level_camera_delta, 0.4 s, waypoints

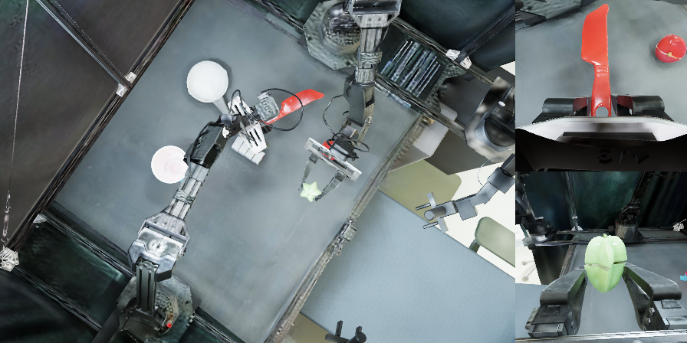R 130 1214 73, -57 8 -82, -82 -1 57, 39. L 27 1324 272, 56 78 28, 47 -2 -88, 23. Camera 1417, 0 99 10, 100 0 0

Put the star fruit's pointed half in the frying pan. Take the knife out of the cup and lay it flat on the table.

R501492498498500501461 L547516527503503499477
